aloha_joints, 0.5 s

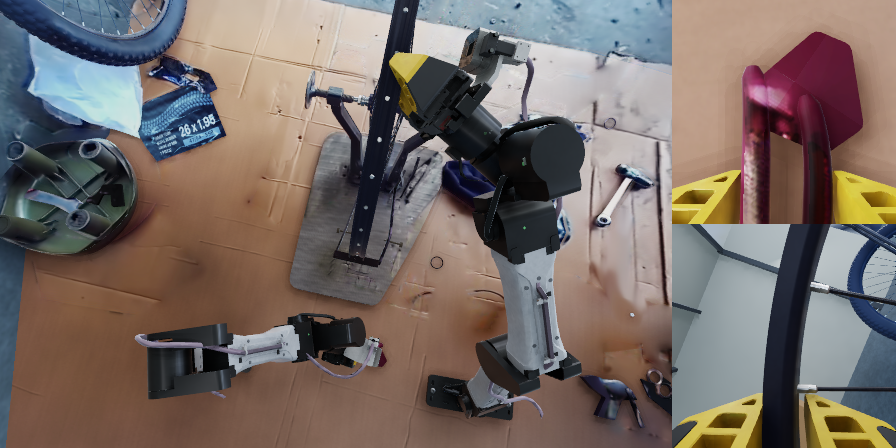R joints 28 114 145 -9 -35 86, 400 3 632, 41 86 31, 38 15 -91, 16. L joints -73 96 37 0 13 20, 70 -31 13, -6 -54 -84, -99 11 0, 42. Camera 107 27 1021, 25 4 -97, 17 -99 0
[-1.269, 1.675, 0.641, 0.003, 0.232, 0.345, 0.45, 0.480, 1.986, 2.528, -0.165, -0.604, 1.507, 0.17]

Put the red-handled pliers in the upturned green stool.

[-1.213, 1.378, 0.706, -0.373, 0.223, 0.332, 0.00, 0.481, 1.954, 2.466, -0.119, -0.616, 1.499, 0.02]
